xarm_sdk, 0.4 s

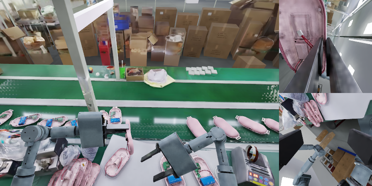R 440 -48 202, -20 82 -53, -57 -54 -62, 87. L 542 54 342, 15 -98 -10, 28 -6 96, 5. Base. Camera 215 -1 808, 76 0 -64, 0 -100 0
right.set_servo_cartesian([439.6, -47.9, 201.7, -130.5, 35.2, -12.4])
right.set_gripper_position(843)
left.set_servo_cartesian([541.5, 54.5, 342.4, 96.0, 15.3, 10.1])
left.set_gripper_position(45)
base.move(0.0, 0.0, 0.0)

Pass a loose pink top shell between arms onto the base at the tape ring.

right.set_servo_cartesian([453.1, -49.6, 286.1, -101.6, 23.0, 6.3])
right.set_gripper_position(850)
left.set_servo_cartesian([541.5, 54.4, 342.3, 96.0, 15.3, 10.0])
left.set_gripper_position(0)
base.move(-0.3, -0.2, 0.0)
